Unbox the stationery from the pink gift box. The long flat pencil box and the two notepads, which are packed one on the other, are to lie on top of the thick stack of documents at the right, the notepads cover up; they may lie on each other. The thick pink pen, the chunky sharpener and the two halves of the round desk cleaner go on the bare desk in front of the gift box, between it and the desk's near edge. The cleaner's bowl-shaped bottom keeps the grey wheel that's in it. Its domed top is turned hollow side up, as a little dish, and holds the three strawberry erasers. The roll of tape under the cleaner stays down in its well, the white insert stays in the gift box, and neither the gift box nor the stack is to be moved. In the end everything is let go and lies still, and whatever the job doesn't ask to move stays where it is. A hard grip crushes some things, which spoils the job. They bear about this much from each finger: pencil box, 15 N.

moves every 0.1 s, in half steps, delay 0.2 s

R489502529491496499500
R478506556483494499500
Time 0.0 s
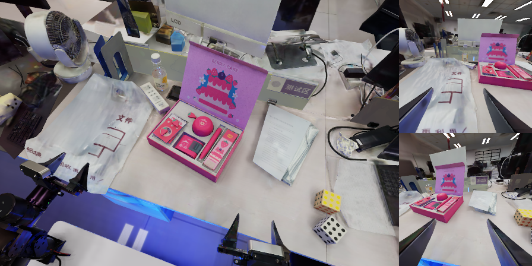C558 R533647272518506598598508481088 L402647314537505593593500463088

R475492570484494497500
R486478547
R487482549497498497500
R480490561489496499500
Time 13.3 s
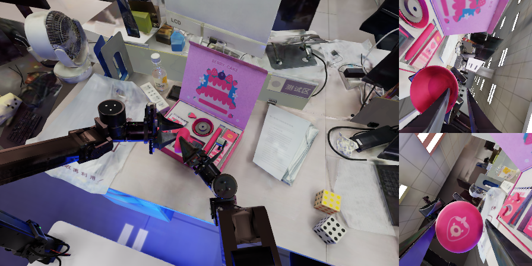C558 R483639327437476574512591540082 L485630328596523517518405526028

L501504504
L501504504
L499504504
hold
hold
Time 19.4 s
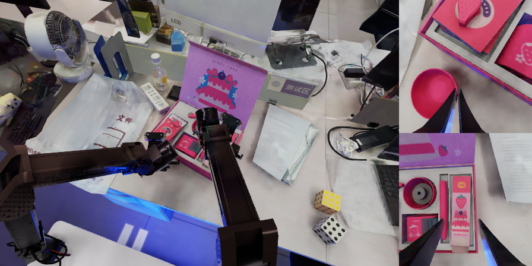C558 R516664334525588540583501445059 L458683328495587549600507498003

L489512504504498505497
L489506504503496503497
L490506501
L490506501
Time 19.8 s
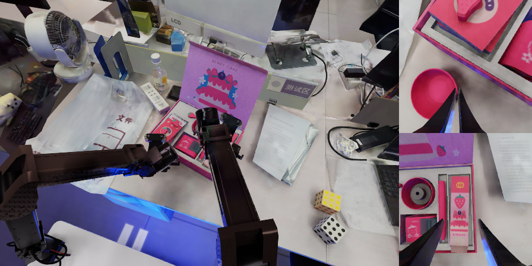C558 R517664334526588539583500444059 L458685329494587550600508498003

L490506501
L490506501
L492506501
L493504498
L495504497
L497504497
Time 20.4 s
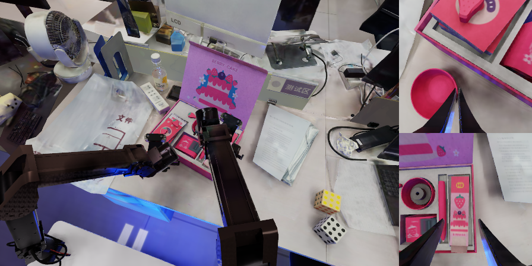C558 R517664334526588539583500444059 L458685329494586551600508499003

L497504497
L497504497
L497504497
L497504497
L497502497
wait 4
L501502497498502501519
L499502498500502500519
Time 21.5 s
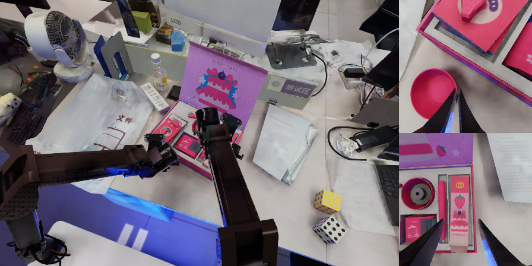C558 R517664334526588539583500444059 L457685329493586551600509499003

L502496506503500501514
L509484514508500497500
L508486512508500497500
L504492507
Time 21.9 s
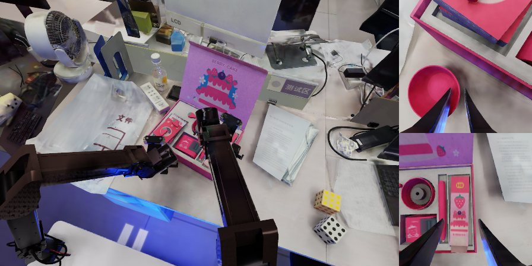C558 R517664334526588539583500444059 L456687328491588548599510499021

L502492506
L501454502
L501414502
L502392512
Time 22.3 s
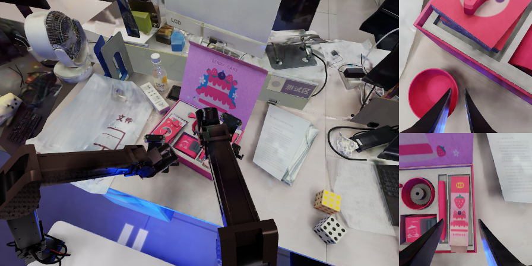C558 R517664334526588539583500444059 L457686329492587549600510500021

L498398520498502501500
L497434535490514501519
L500460551481526500519
L509484558478530499511
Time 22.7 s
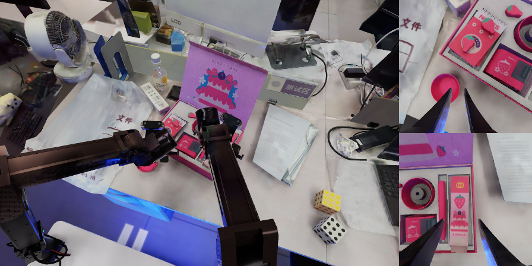C558 R517664334526588539583500444059 L459667332494586551600508498025

L511498553480530498500
L512506542483526499500
L509504522487518500500
L508504518489514499500
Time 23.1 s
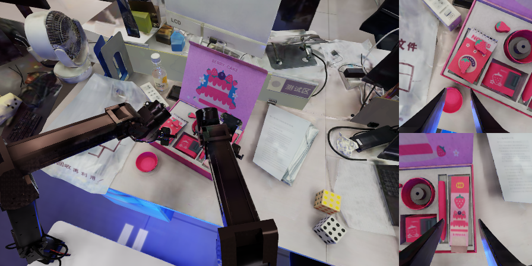C558 R517664334526588539583500444059 L459663344502591542598505483039

L508502518489514497500
L509502520491512497500
L504504518493510498500
L506504513493510498500
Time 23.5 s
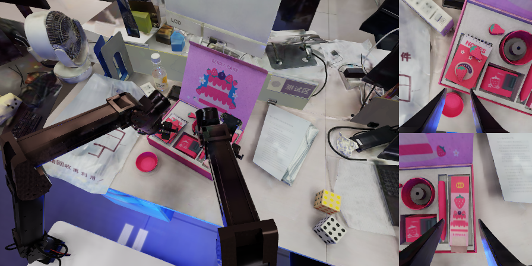C558 R517664334526588539583500444059 L461663349506593537597503475039

L508502510493510498500
L506502511493508498500
L506504511493508498500
L505504509493506498500
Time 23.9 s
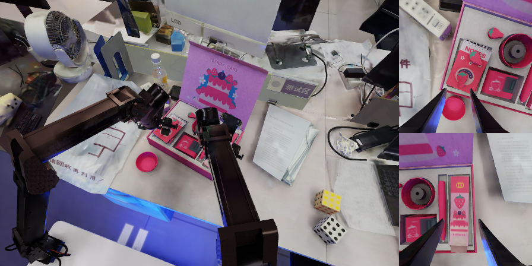C558 R517664334526588539583500444059 L461662353508594534596502471039

L505504503493504498500
L503504497495504497500
L503504495
L503502497
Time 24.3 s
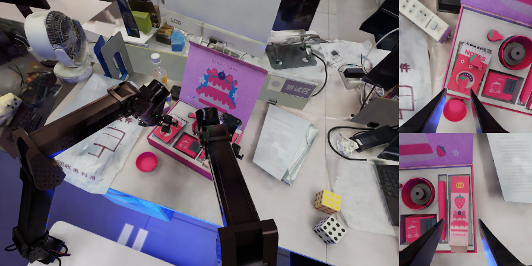C558 R517664334526588539583500444059 L461662355509594532595502468040

L506498498
L506498498
L504498499
hold
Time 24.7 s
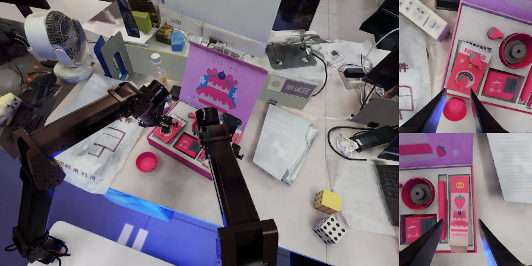C558 R517664334526588539583500444059 L461663354510595531595501468040

hold
hold
L506514504
L509524508
L509530509
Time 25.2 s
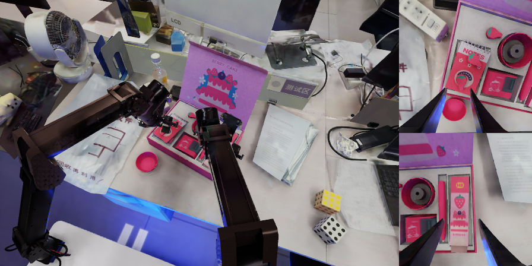C558 R517664334526588539583500444059 L462663354511595530594500467040

L508530506
L505520503
L503516501
L502520499
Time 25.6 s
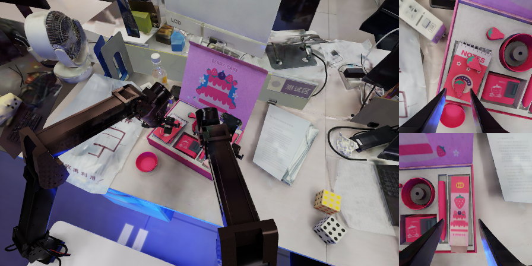C558 R517664334526588539583500444059 L463667356511595531594500467040

L502522499
L503522501
L503522501
L502518499
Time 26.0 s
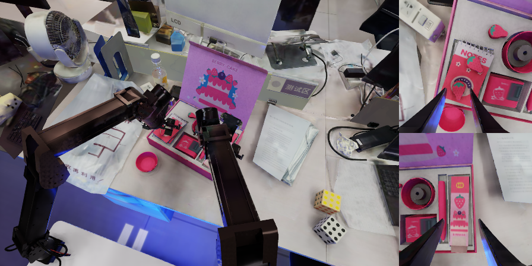C558 R517664334526588539583500444059 L463669356511595531594500467040

L502512499
L502506499
L500506500
L502506499
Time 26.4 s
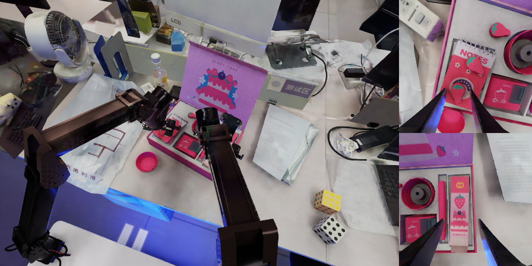C558 R517664334526588539583500444059 L463671356511595531594500467040

L502506499
L500504500
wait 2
L500500500502500499476
L500500500502500499476
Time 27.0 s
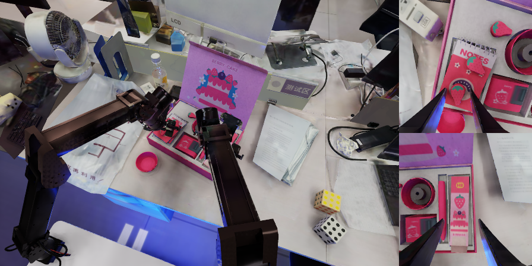C558 R517664334526588539583500444059 L463672356511595530594500467040

L499498498502500499486
L501498497500502500493
L501498497500502500493
L501498497500500500493
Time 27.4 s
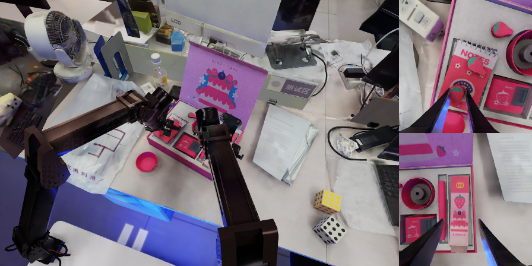C558 R517664334526588539583500444059 L463672356510594531595500467024

hold
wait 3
L483470474
L468442449
L460452437
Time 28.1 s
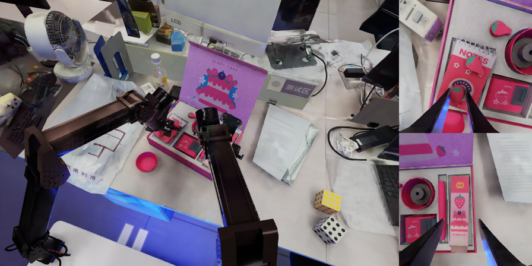C558 R517664334526588539583500444059 L463672355510595531594500467024

L460484437
L459510440
L473506463
L475504464
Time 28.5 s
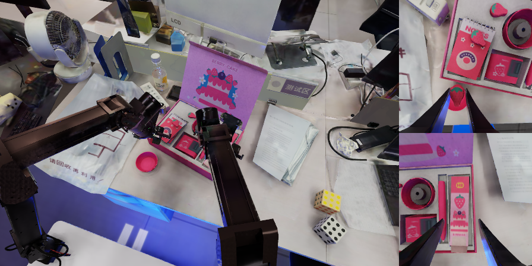C558 R517664334526588539583500444059 L455665342510595530594500466024

L468510456
L462514443500498500490
L475508464
L488534483
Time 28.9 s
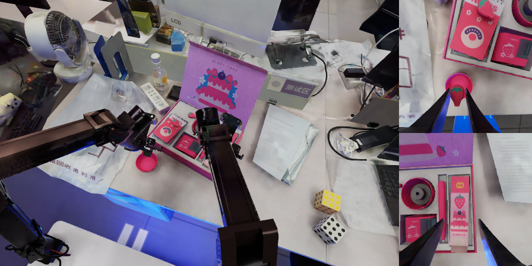C558 R517664334526588539583500444059 L449667332511595530594500466024

L493556492
L494562494
L498538501
L502532506
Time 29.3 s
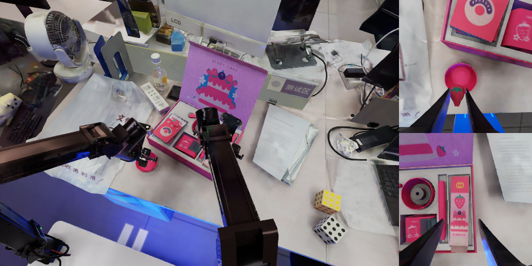C558 R517664334526588539583500444059 L446673326510595529594500466024

L503534508
L500538506
L500528506
L500522506
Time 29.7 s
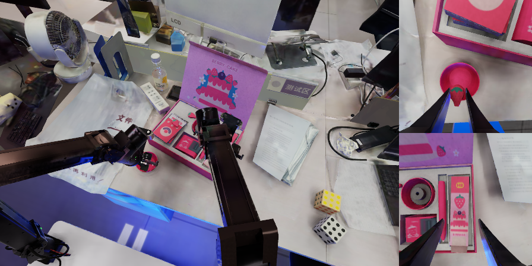C558 R517664334526588539583500444059 L446679326511595530594499466024

L498520507
L497522505
L497522505
L497522505
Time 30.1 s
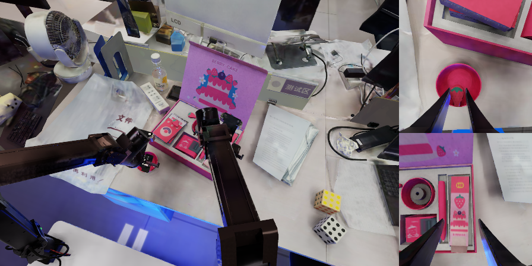C558 R517664334526588539583500444059 L446683326512595530594499466024

L497520505
L497514505
L497510505
L497508503
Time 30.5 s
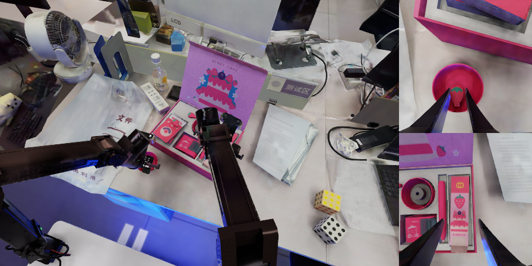C558 R517664334526588539583500444059 L446685326512595530594499466024

L495508504
L495506504
L497506505
L497504503
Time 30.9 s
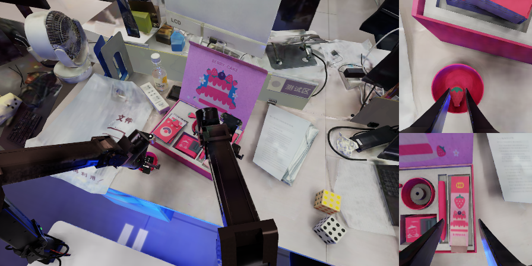C558 R517664334526588539583500444059 L446686326512595530594499466024

hold
hold
hold
hold
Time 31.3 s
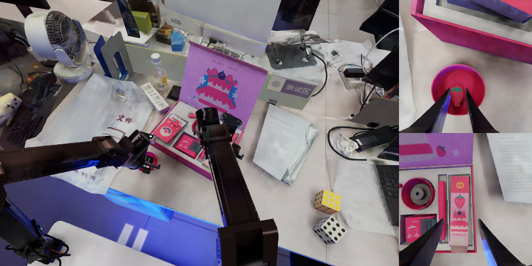C558 R517664334526588539583500444059 L446686327511595531594500467024

L500500500500500500514
L500500500500500500508
hold
hold
hold
